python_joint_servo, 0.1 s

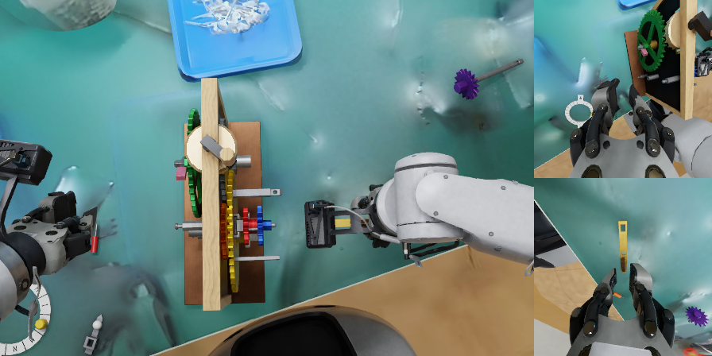R joints -59 -39 29 -112 -51 -19 72, 274 -178 50, 4 13 -99, 97 -26 0, 22. L joints 29 -13 -22 -127 0 20 -45, 375 203 261, 39 -37 -84, -43 -88 19, 15. Camera 233 5 946, 17 -5 -98, -30 -96 0
right.servo_j([-1.025, -0.676, 0.509, -1.958, -0.887, -0.328, 1.261])
right.gripper.move(0.022)
left.servo_j([0.505, -0.224, -0.379, -2.218, -0.001, 0.346, -0.792])
left.gripper.move(0.015)

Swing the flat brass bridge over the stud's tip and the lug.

right.servo_j([-1.005, -0.669, 0.485, -1.957, -0.878, -0.318, 1.251])
left.servo_j([0.551, -0.156, -0.372, -2.207, -0.036, 0.317, -0.689])
